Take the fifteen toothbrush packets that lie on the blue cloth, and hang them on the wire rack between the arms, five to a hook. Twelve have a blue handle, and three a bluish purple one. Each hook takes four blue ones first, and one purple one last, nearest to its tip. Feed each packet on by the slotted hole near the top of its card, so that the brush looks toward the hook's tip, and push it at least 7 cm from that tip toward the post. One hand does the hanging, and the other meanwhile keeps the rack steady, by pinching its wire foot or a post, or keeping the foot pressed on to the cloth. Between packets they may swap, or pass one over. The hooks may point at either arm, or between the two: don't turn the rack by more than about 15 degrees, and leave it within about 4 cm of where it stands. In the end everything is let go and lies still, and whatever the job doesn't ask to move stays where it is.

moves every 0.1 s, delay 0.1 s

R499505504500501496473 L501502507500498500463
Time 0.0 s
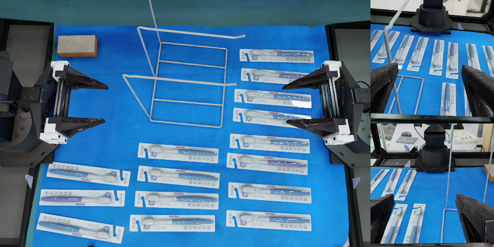C576 R546621290400503498498501600062 L462624290600503499499496400064

R498509508501503493473 L501503513501496499463
R497518519502507484484 L502508528502492499476
R495525527503509477500 L503512539503489499494
R496529535503510471500 L504516549505489501500
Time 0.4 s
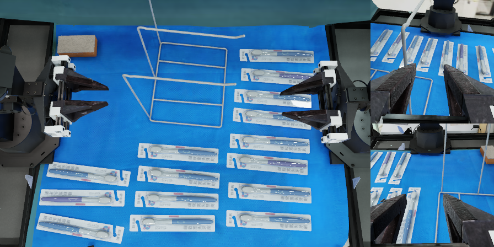C576 R546629294402522504504500600037 L463626299600501508508497400027

R498530539504510468500 L504519552504491503500
R501530542501508466500 L504521559504494506500
R503530544500507466500 L505519564503497507500
R506531546497506466500 L504515568502501508500
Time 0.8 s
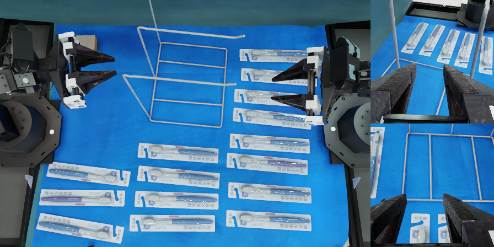C576 R547643308421560515512492599037 L464634321598507519519500402027

R508533548497504466500 L502512568501505509500
R511534552496502466500 L499511567500507509500
R512535555495500466500 L499511566500508509500
R513529559493499467500 L500510556500508508500
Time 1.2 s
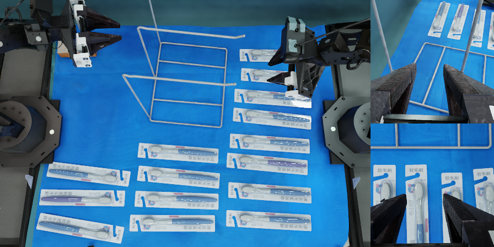C576 R551658325456589512510492599037 L463640345597519512512501401027

R513524563492497467500 L503510547500507507500
R513520564492496470500 L507505530501505504500
R514519562493496473500 L510501517501502501500
R509523542496498483500 L508496508
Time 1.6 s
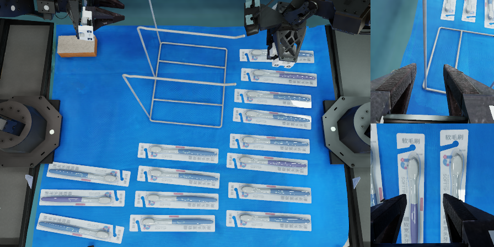C576 R556668345494600500504500600037 L464646357596527506506500400027

R505528524498499492500 L506493503
R500521510 L505492501
R498513506 L504491500
R500504504 L504491500
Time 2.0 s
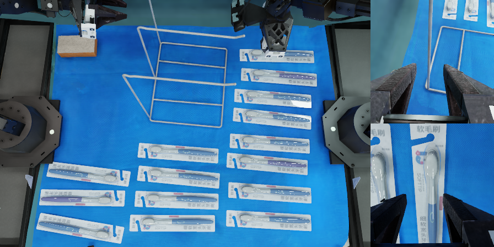C576 R557678351502600498504502600037 L465646358596527506506499400027

R502499502 L504491500
R502496502 L503492500
R502495501 L501493500
R502495501 L500495500
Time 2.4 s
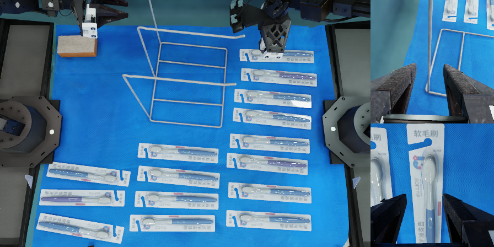C576 R556679351502600498504502600037 L466645358596526506506500400027

R502495502 L500496500
R502495501
R501495501
R500496500
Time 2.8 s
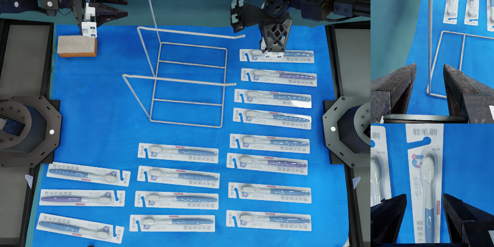C576 R557678351501600498503502600037 L466644358597525506506501400027

R500498500
hold
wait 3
R502505500502501499500 L509502501
R505510501503501497500 L517504502
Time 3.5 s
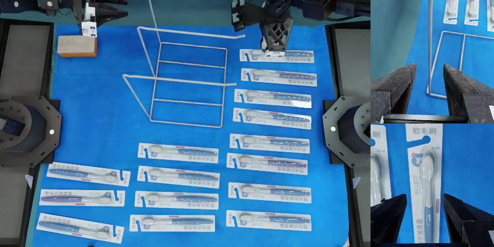C576 R557678352502600499503501600037 L466643358597525507506501400027

R504517501503501497500 L525508502
R503522500502501497500 L528510504500500500500
R502526498 L525510504
R502527498 L522509503
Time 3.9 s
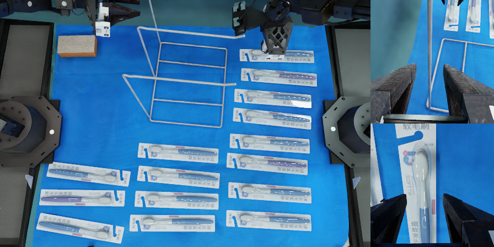C576 R560683353504600503505497600037 L475645359597524506506501400027

R501522497499500500492 L517509502
R500517497499500500492 L514508502
R500512497499500499492 L511507502
R499509498499500499495 L509507502
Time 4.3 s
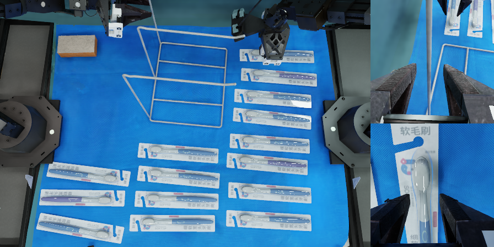C576 R560688352503600503504497600028 L481646359597524507507501400027

R499509499 L506506502
R499509499 L504505501
R500509498 L502505501
R499507498 L501504500
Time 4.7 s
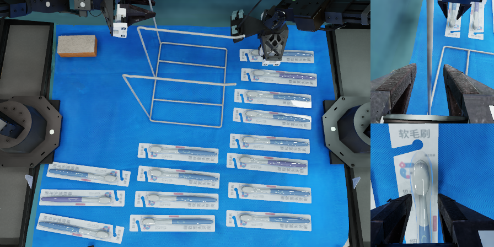C576 R559689353503600503504497600026 L482647360597524507507501400027

R500506498 L500504500
R501505498 L500504501
R501504498499500499482 L500505501
R500504497499500499482 L500504501
